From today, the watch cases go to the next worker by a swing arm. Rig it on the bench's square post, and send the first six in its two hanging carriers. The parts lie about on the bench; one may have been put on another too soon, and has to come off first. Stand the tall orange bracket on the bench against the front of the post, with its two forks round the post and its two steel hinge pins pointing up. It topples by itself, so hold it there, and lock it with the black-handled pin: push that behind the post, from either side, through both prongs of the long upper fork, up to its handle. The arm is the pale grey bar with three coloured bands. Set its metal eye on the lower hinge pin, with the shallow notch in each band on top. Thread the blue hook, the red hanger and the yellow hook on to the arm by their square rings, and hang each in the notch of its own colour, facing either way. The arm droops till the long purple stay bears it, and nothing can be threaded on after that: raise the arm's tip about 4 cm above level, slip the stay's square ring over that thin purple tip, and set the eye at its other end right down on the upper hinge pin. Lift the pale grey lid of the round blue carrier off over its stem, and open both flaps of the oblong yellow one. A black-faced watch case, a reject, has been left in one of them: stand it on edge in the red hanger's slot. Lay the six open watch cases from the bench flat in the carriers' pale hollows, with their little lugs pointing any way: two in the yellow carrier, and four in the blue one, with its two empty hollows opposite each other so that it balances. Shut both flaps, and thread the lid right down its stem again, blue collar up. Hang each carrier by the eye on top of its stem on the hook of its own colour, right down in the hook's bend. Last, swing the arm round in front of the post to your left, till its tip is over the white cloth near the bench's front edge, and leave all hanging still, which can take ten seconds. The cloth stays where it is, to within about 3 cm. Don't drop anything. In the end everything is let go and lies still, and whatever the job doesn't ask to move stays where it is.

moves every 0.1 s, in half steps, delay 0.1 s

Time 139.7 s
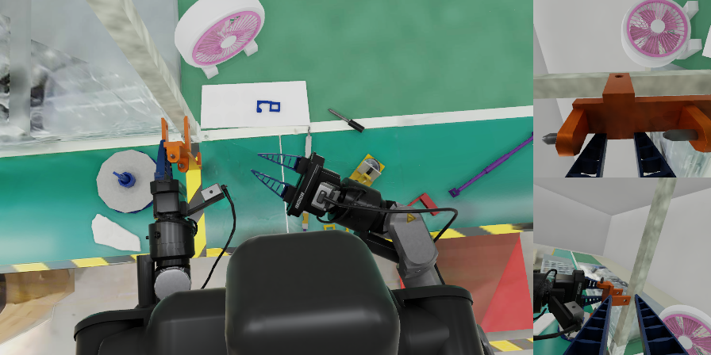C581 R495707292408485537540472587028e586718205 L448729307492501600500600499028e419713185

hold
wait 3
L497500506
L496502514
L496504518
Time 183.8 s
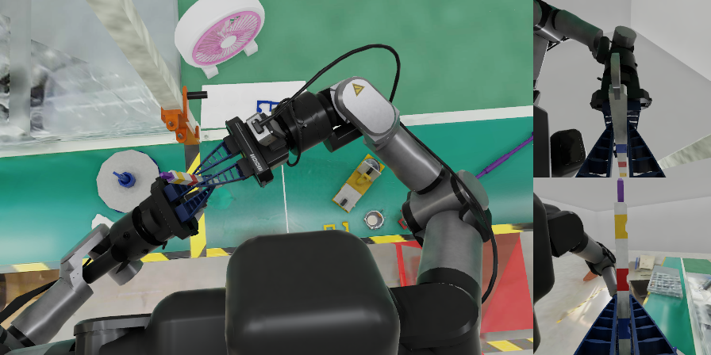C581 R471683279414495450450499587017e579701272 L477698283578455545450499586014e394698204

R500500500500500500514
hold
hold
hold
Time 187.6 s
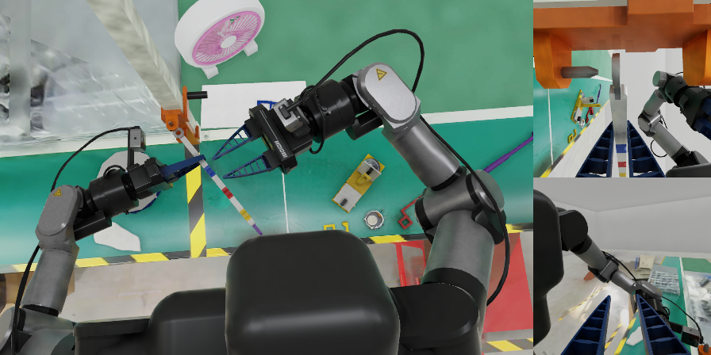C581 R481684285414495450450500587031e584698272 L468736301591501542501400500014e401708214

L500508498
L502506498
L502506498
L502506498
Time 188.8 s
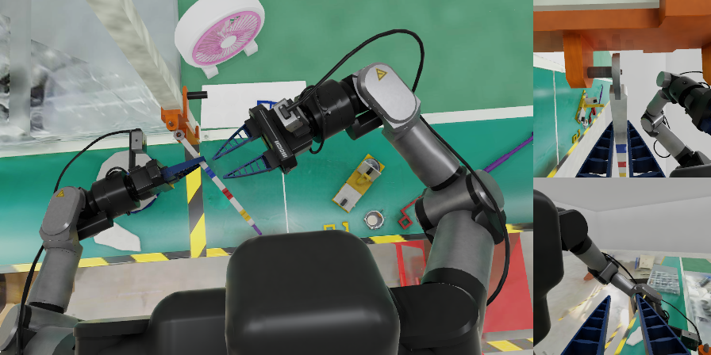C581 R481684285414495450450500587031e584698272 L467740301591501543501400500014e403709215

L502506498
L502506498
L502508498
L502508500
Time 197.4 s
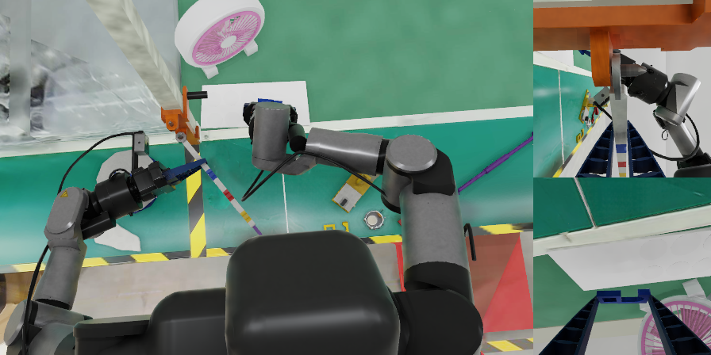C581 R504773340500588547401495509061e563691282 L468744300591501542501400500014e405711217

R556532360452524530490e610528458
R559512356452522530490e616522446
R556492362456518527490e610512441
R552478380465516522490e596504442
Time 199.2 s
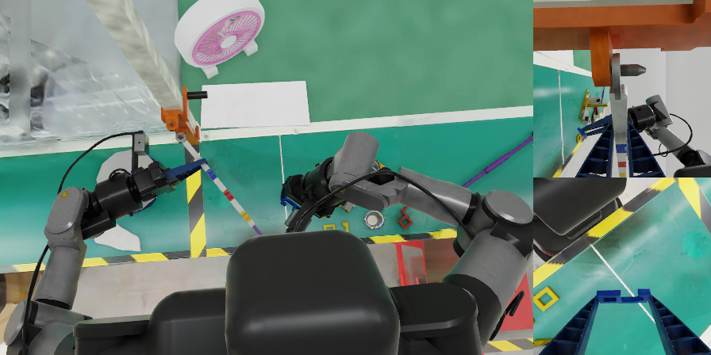C581 R515776276463591481421480558061e598700259 L468744300591501542501400500014e405711217

R445484378436542524490e510534439
R442468384430548525490e511532431
R440454398426552525490e512530425
R442444418423556522490e510526421
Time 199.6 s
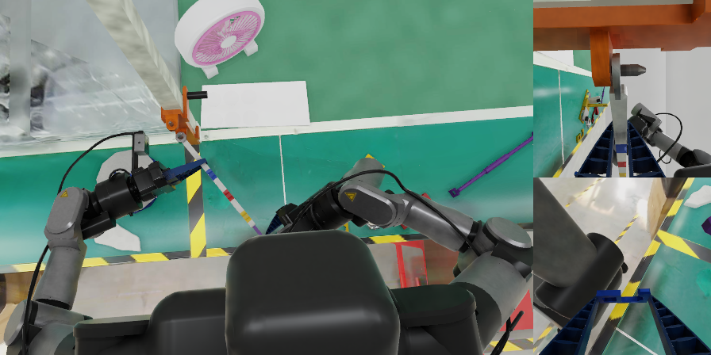C581 R504770252438566458446503584061e600706247 L468744300591501542501400500014e405711217

R445436439419558522490e508522418
R454434464419560522490e507516414
R463438487417560518490e505512412
R477446507417560516490e503506414
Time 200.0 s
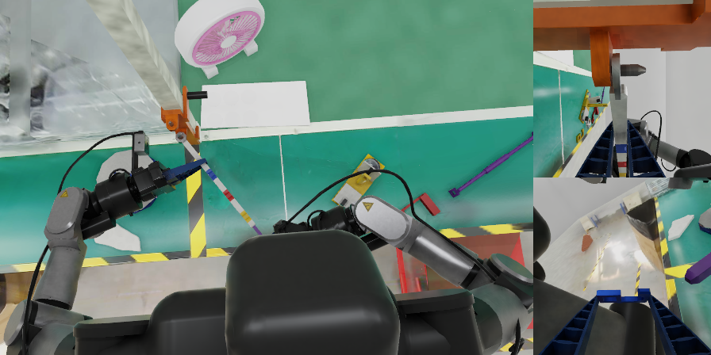C581 R493755242412529462479549585061e602710231 L468744300591501542501400500014e405711217

R489456525421558516490e501500415
R504472535426554515490e500496419
R515486542430552511490e497492425
R525498541434548510490e499488431
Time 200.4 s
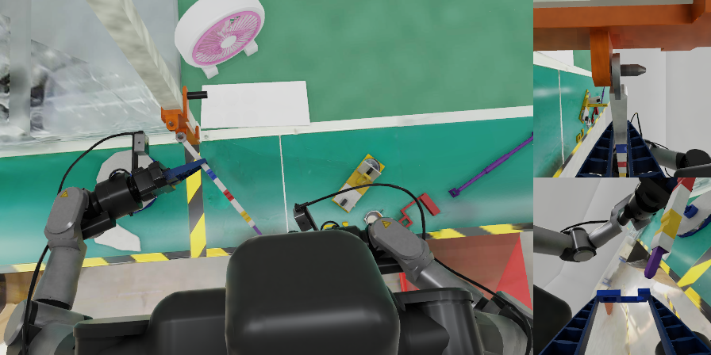C581 R491746248400504492500587549061e602710215 L468744300591501542501400500014e405711217

R529504538442542511490e496488439
R532512532450536510490e494488449
R531514526461530507490e497488459
R524514517471522504490e498490469
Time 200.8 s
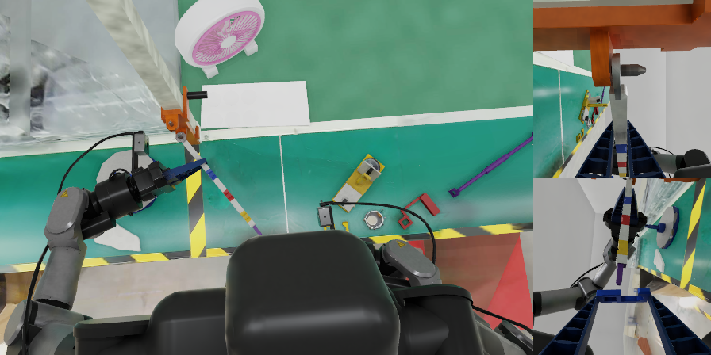C581 R497747256402499520501599512061e602708204 L468744300591501542501400500014e405711217

R513510510482512502490e496494481
R505506505492506501490e497498492
hold
hold
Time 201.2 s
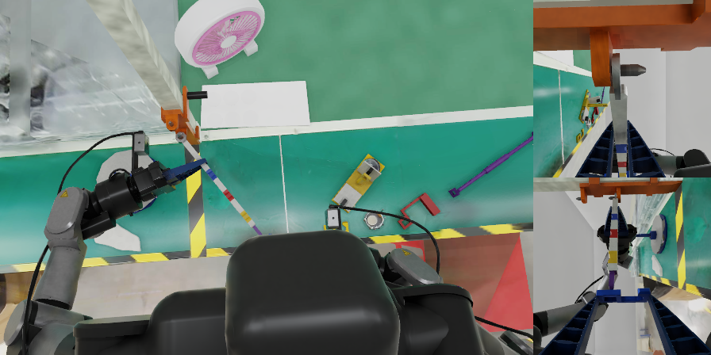C581 R500748258404500528500600501061e601707200 L468744300591501542501400500014e405711217

hold
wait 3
R493502505
R487502508
R484500512
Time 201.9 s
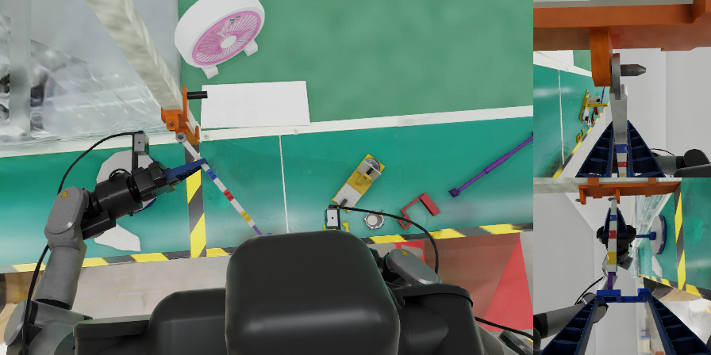C581 R499749258404500529500600500061e601707200 L468744300591501542501400500014e405711217

R486500514
R488498515
R488498515
R488498513
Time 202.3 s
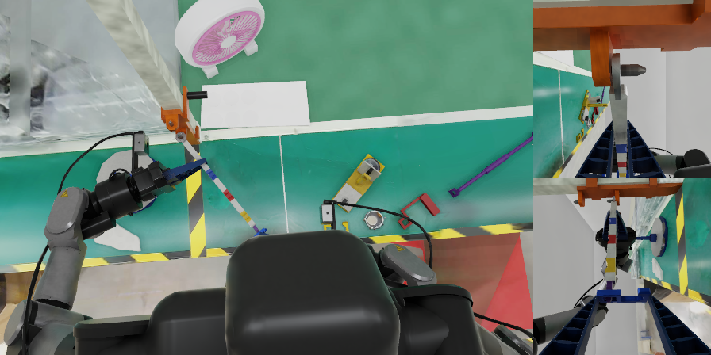C581 R497749261404500529500600500061e600709202 L468744300591501542501400500014e405711217

R488498513
R490500513
R490500513
R488500513
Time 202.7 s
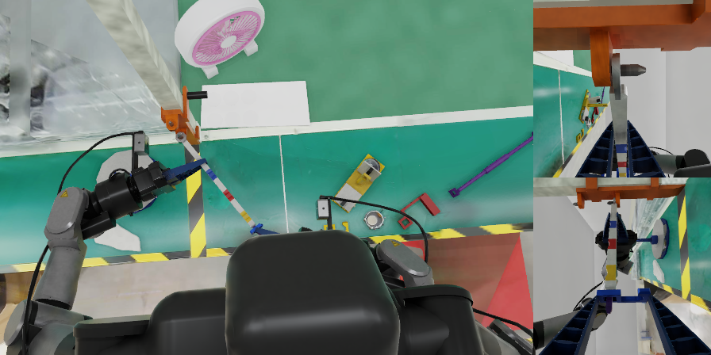C581 R495749263404500529500600500061e599710204 L468744300591501542501400500014e405711217

R486498514
R486498516
R491500511
R493500509
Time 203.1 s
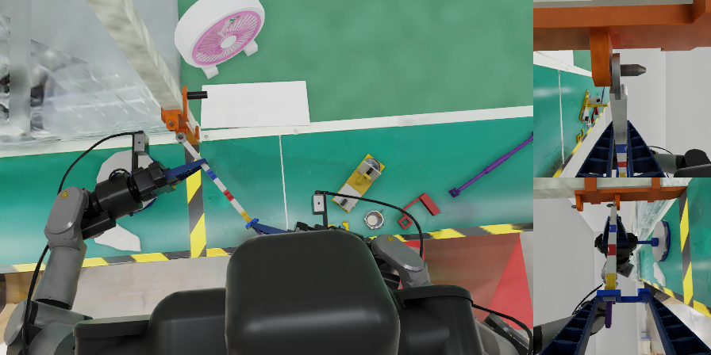C581 R492748266404500529500600500061e598712207 L468744300591501542501400500014e405711217

R493500509
R493498511
R491498509
R491500511
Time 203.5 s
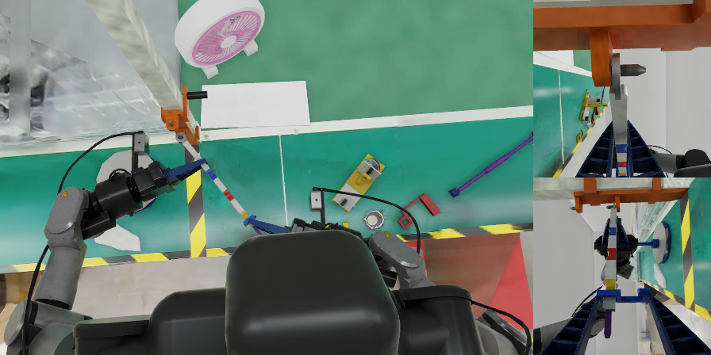C581 R491748268404500529500600500061e597713208 L468744300591501542501400500014e405711217

R490500513
R490500513
R488498513
R488498515
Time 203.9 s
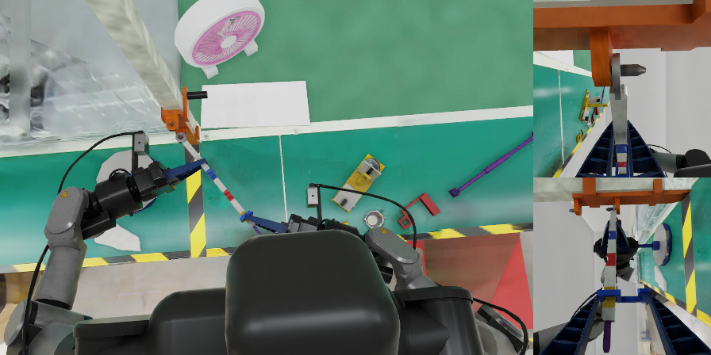C581 R489749270404500529500600500061e596714211 L468744300591501542501400500014e405711217

R488498515
R488500515
R486500516
R486498516
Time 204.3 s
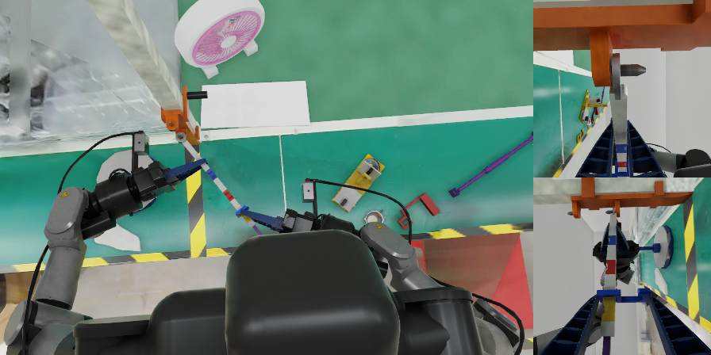C581 R487749273404500529500600500061e595715213 L468744300591501542501400500014e405711217

R486498516
R488498515
R488498515
R486500514
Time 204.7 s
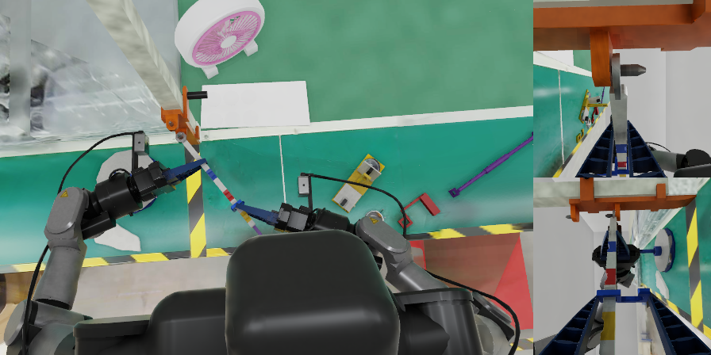C581 R484748276404500529500600500061e593717216 L468744300591501542501400500014e405711217

R486500516
R486498516
R488498517
R488498515
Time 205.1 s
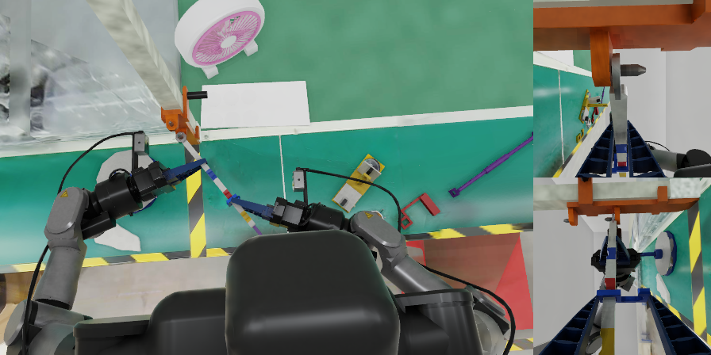C581 R482748279404500529500600500061e592718219 L468744300591501542501400500014e405711217

R488498517
R486498516
R486498516
R488500515
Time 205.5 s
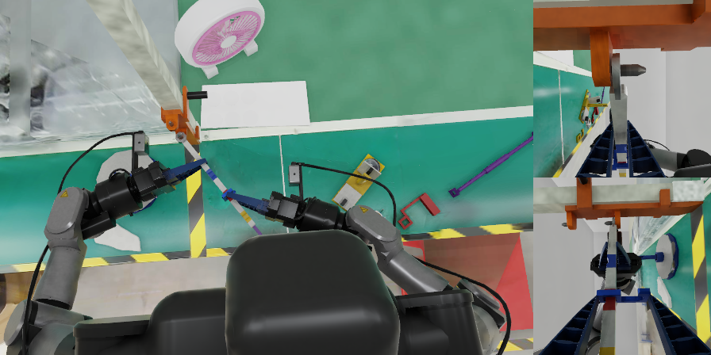C581 R479748282404500529500600500061e590719222 L468744300591501542501400500014e405711217

R488500515
R486498516
R486498516
R493498509
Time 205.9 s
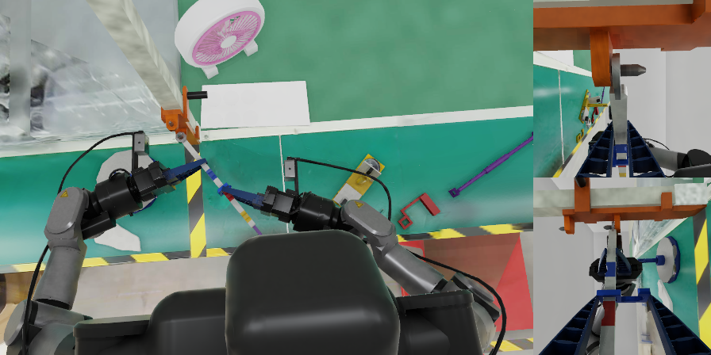C581 R477748285404500529500600500061e588720225 L468744300591501542501400500014e405711217

R493500509
R491500511
R491498511
R493498509
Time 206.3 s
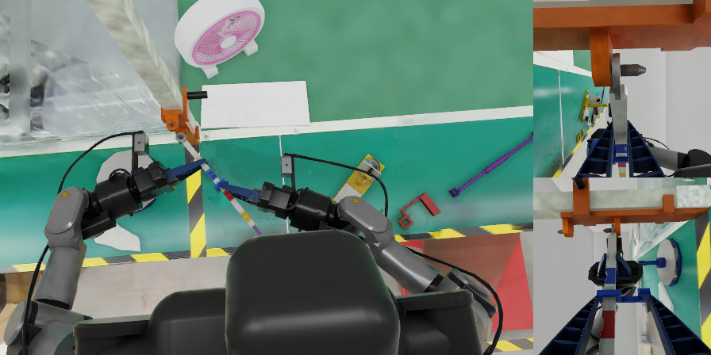C581 R475748287404500529500600500061e586720227 L468744300591501542501400500014e405711217

R493498509
R493498509
R493500507
R495500507
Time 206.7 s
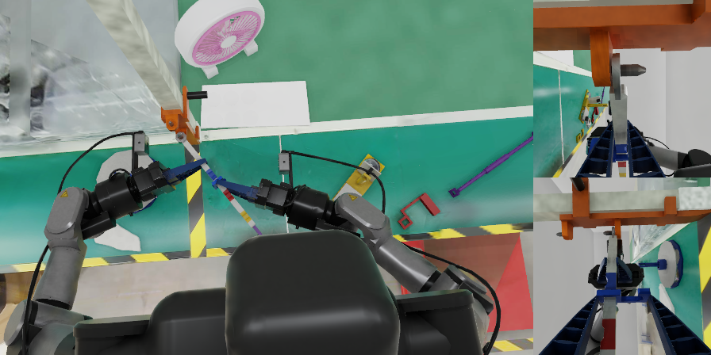C581 R474748289404500529500600500061e585721228 L468744300591501542501400500014e405711217

R495500507
R495498507
R495498507
R495498507
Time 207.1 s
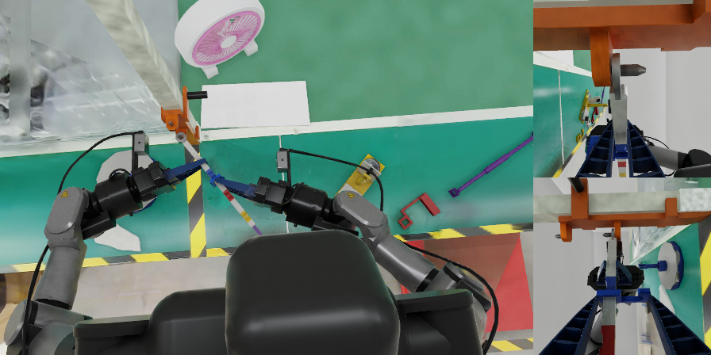C581 R473748290404500529500600500061e585721229 L468744300591501542501400500014e405711217

R495500505
R495500505
R495500505
R495498505
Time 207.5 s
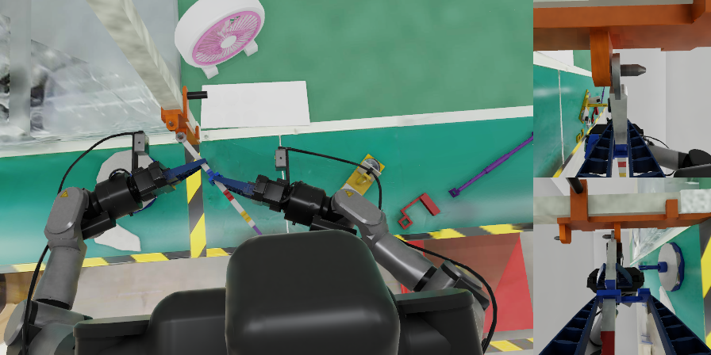C581 R472748291404500529500600500061e584721230 L468744300591501542501400500014e405711217

R495498505
R495498507
R495500505
hold
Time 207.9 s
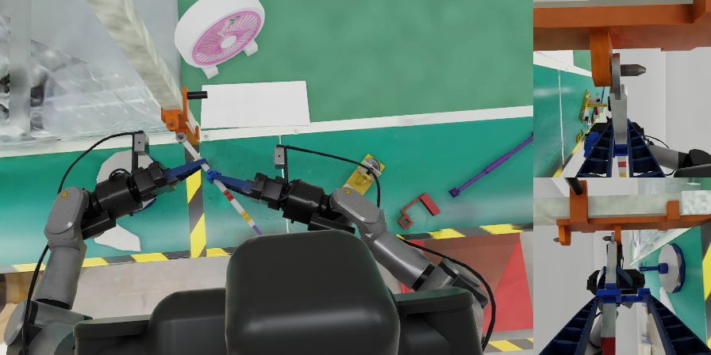C581 R471748292404500529500600500061e583721231 L468744300591501542501400500014e405711217

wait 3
R500500500
R498504500
R498504500500498500520
R500500502502498500520
